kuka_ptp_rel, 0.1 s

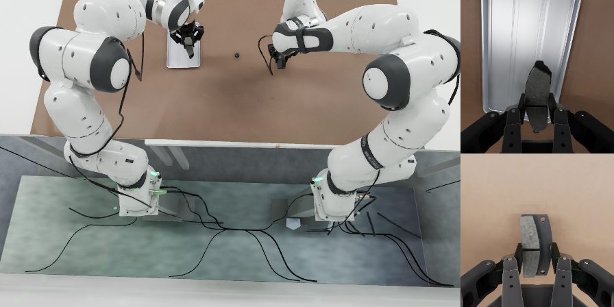R joints 0 10 24 -126 -5 135 22, 499 -181 51, 0 0 -100, 11 -99 0, 39. L joints -16 12 -8 -119 7 132 -37, 551 215 64, 4 4 -100, 20 -98 -3, 35. Camera -230 24 1069, 29 0 -96, 3 -100 1

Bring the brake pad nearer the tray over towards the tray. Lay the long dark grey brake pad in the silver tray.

R: PTP_REL {A1 0.94, A2 0.51, A3 0.54, A4 0.59, A5 -0.28, A6 -0.15, A7 1.01}
R: GRIP(0.4)
L: PTP_REL {A1 0.75, A2 0.96, A3 0.44, A4 0.72, A5 0.12, A6 0.31, A7 1.34}
L: GRIP(0.0)
